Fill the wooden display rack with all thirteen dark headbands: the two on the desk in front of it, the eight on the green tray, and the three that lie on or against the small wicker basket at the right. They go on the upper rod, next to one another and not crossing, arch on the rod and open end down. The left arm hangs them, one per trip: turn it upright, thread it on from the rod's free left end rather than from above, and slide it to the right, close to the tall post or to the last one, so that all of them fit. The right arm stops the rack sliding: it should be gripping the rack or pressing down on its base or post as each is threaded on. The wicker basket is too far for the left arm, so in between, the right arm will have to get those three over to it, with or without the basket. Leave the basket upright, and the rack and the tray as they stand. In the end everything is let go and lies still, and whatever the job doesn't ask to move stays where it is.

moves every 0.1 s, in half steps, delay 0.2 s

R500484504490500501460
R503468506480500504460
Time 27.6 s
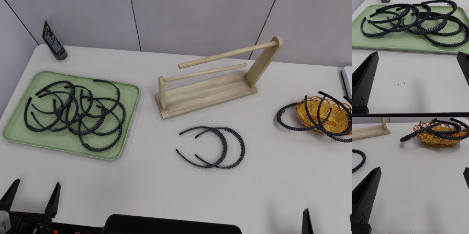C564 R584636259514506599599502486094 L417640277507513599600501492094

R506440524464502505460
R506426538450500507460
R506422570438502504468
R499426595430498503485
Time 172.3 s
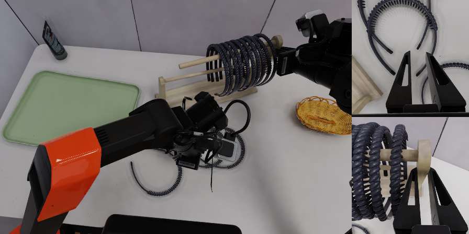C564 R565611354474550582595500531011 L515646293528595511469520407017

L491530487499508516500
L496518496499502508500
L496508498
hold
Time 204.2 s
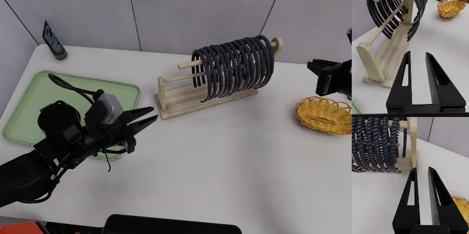C564 R574598332473551582595500531012 L489613308583521551553500415017

hold
hold
hold
hold
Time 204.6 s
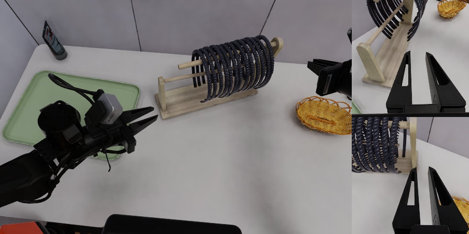C564 R574598332473551582595500531012 L489613308583521551552500415017

hold
hold
hold
hold
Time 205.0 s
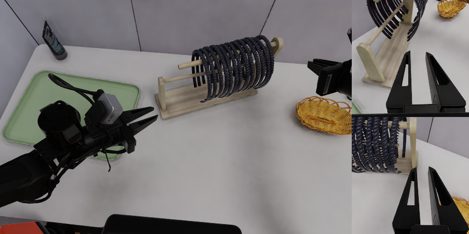C564 R574598332473551582595500531012 L489613308583521551552500415017

hold
hold
hold
hold
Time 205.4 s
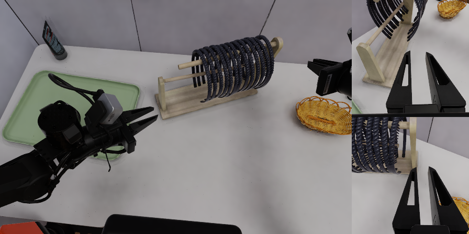C564 R574598332473551582595500531012 L489613308583521551552500415017

done
